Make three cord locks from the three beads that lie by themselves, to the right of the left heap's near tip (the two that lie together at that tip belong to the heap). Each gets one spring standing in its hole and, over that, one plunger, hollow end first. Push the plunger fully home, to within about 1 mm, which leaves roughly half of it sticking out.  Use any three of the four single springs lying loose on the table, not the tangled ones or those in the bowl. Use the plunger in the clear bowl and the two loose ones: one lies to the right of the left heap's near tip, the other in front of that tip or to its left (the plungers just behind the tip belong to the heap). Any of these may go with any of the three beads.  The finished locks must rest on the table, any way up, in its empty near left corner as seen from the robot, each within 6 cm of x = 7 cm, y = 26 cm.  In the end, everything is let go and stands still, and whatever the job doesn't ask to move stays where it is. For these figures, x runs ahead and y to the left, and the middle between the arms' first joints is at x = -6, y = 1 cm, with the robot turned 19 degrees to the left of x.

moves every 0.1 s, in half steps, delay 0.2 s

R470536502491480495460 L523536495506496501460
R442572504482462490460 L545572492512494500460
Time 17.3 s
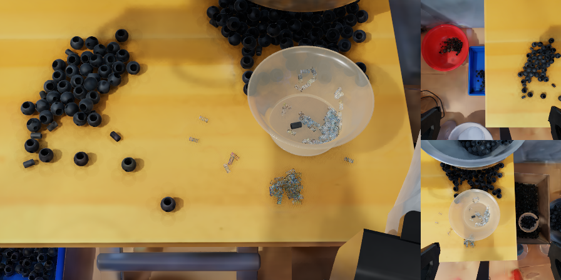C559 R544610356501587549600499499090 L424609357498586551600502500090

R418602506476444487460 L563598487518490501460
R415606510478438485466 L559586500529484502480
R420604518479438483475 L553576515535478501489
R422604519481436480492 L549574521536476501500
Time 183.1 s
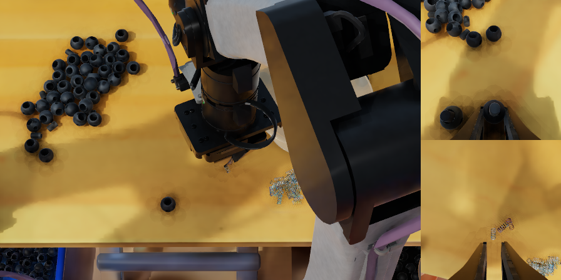C559 R507680349500600499591500542012 L436684339564560547559501419016

hold
hold
L500502500498500500514
L500502500498500500509
L500500500498500500506
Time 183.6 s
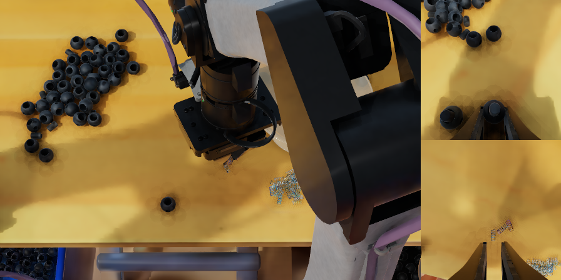C559 R507680349500600499591500542012 L436684339564561547559500419017

L496502503
hold
hold
hold
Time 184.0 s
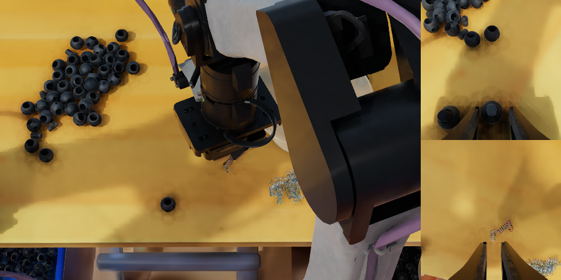C559 R507680349500600499591500542012 L436684339564561547559500419025

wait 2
L498488502
L498476502
R501506496 L498454502
R503512492 L501432504
R504516487500502500500 L535428505505502491506
R505520481 L569436502504502487506
R507522479 L592448497504504483500
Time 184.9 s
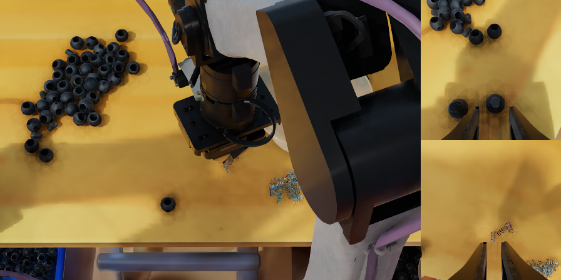C559 R507680350500600500591500542012 L434680338560566545559502419026

R506520483 L600462494501506482500
R504518485 L595468503502508484500
R504516487 L590472507504510483500
R504514487 L590476507504514485500
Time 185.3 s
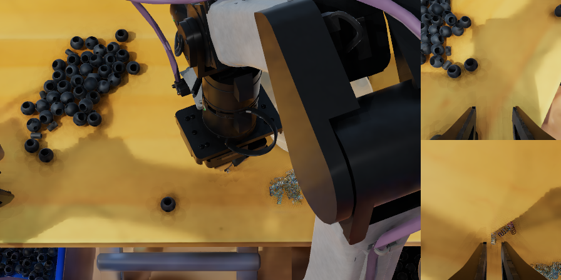C559 R507682348500600500591500541012 L446675336562567541553502415030

R504514487 L590478509504516485500
R504514487 L590480509504518485500
R504514485 L591478511506520487500
R506514485 L593478513506520487500
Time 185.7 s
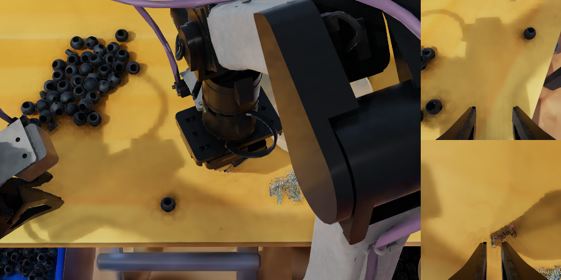C559 R507683349499600501591500541012 L460674335567567532543499410030

R506514483 L591478513508522487500
R506514483 L587482512506520487500
R506514483 L581482513508518487500
R504512485 L573480516510516486500
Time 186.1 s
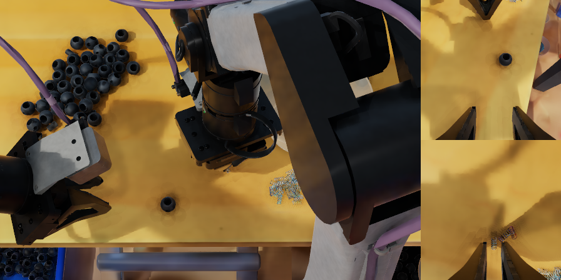C559 R507683349499600502591500541012 L473675333571567522531498405030

R503508492 L566476521510514484500
R501506496 L554478523512510484500
R502506498 L546480524512510484500
R502506498 L539482521514508484500
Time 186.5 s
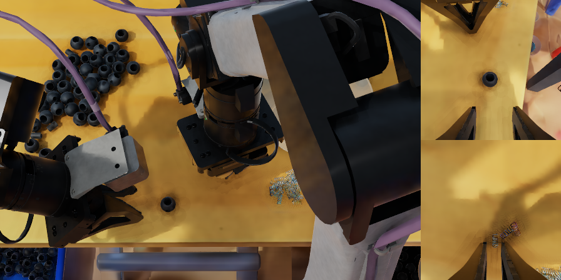C559 R508684347500600500591500541012 L482678332572568515525496403030

R502506498 L535484517512510484500
L535484515512510484500
L534486509510510484500
L533488507510510484500
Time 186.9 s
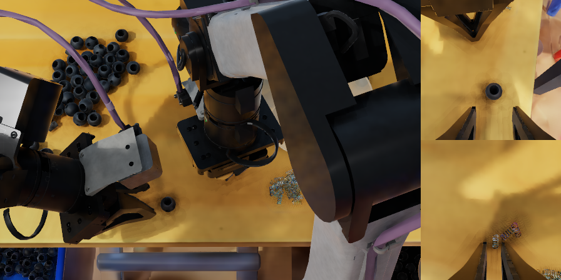C559 R508685347500600500591500541012 L484679334572567516524497403030

L531486506508510487500
L527484502508510487500
L522480501506510487500
L520478501506510487500
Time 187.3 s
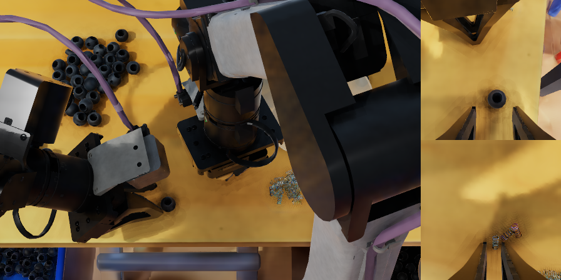C559 R508685347500600500591500541012 L486681335573567516524498403030

L520480499506510487500
L520480499506510487500
L518480497504510487500
L516484496503508490500
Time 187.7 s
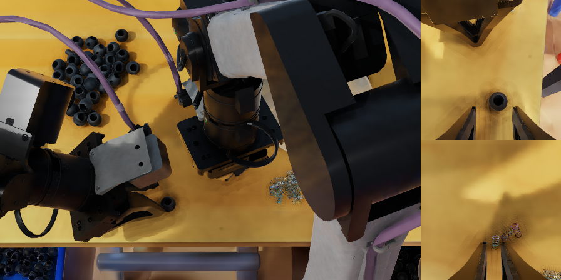C559 R508685347500600500591500541012 L487681336573566517523499403030

L511488494501506492500
L508492497501504496500
L504496499
hold
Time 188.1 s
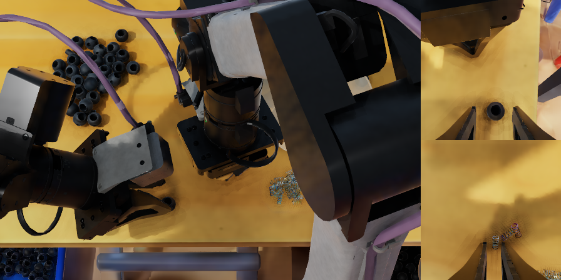C559 R508685347500600500591500541012 L489679335576563515520499402030

hold
hold
R500500500500500500488
R500500500500500500488
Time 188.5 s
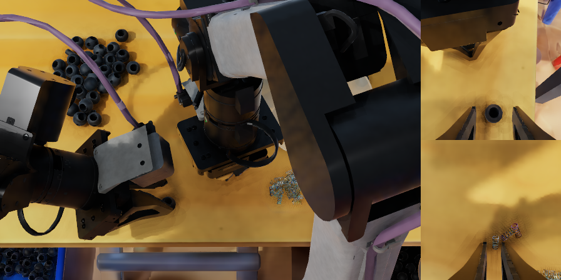C559 R508685347500600500591500541012 L489678335577562515520499402030

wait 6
R500494500
R500488500
R502488498
R501486496
R505486489
R508486483
R509486480
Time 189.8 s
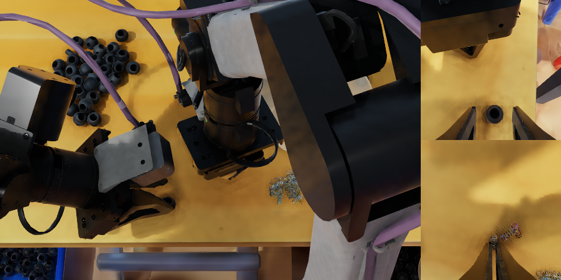C559 R508685347500600499591500541003 L489678335577562515520499402030

R510488482
R506492485
R503494492
R502496498
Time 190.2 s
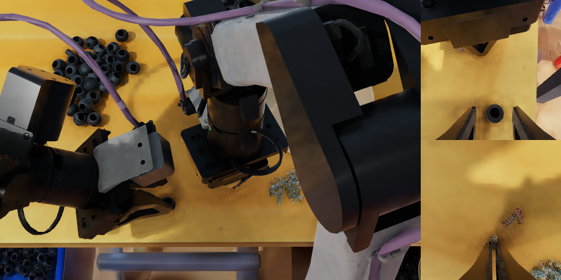C559 R509685343500600498591500541003 L489678335577562515520499402030

R500496502
R500498500
hold
R500500500
R500498500502500500514
R500498500502500500512
R502498500502500500509
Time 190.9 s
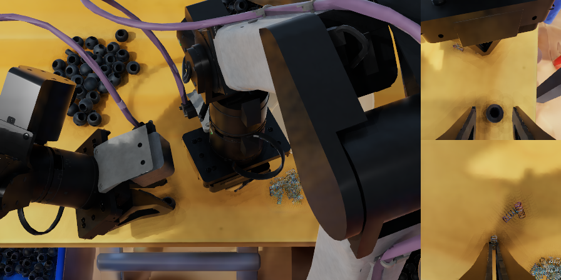C559 R509685343500600499591500541004 L489678335577562515520499402030

hold
hold
hold
hold
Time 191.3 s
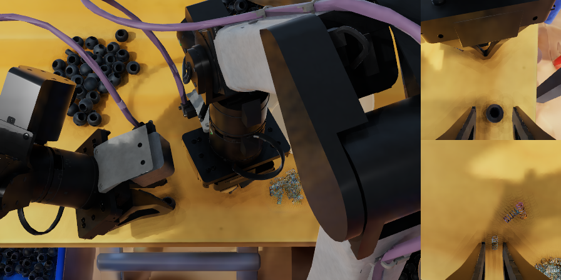C559 R509685343500600499591501541014 L489678335577562515520499402030

hold
hold
hold
hold
hold
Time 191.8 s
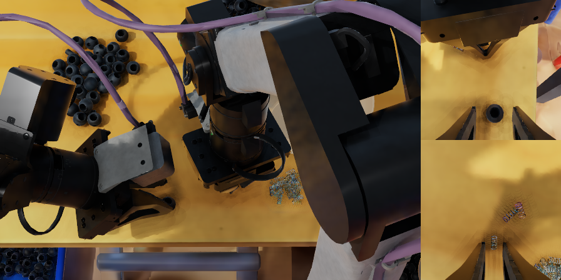C559 R509685343500600499591500541014 L489678335577562515520499402030

hold
R498494502
R498488502
R495486509
R490486516
R487486522
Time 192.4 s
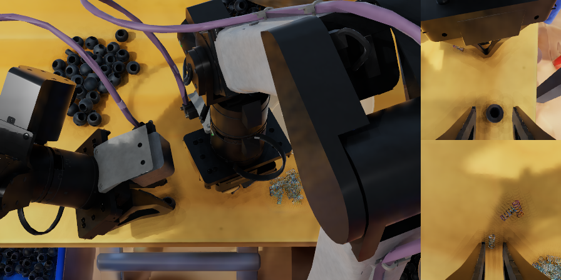C559 R510685342501600499591499541014 L489678335577562515520499402030

R484488529
R484494527
R487498520
R488502516
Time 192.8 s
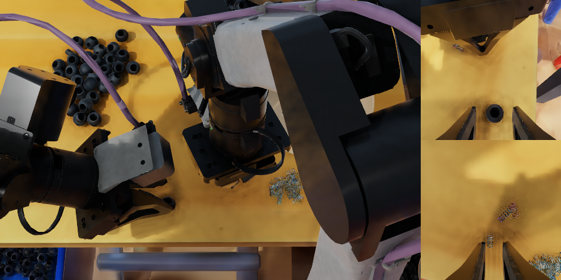C559 R509684344501600500591499541014 L489678335577562515520499402030

R490502512
R490504512
R490504512
R490504514
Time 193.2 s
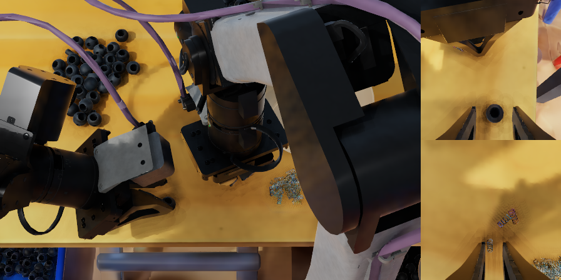C559 R509684345502600499591499541014 L489678335577562515520499402030

R490504514
R490504512
R490506512
R490504512
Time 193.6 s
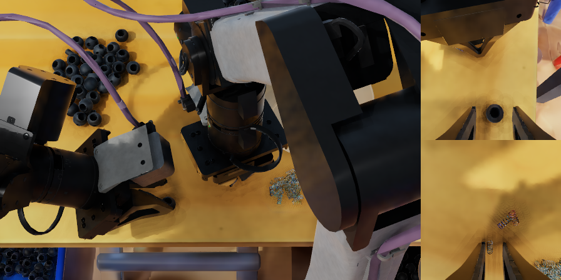C559 R509684345502600499591499541014 L489678335577562515520499402030

R490504512
R491504509
R491502509
R491500509
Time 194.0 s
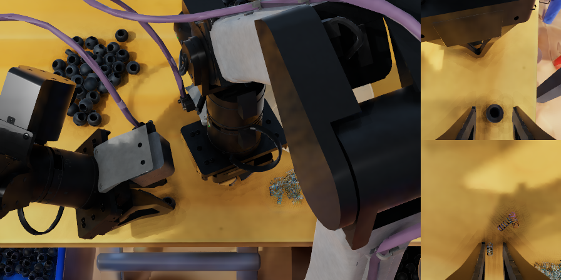C559 R509685345502600499591499541014 L489678335577562515520499402030

R491500509
R491500507
R492500503
R494500501
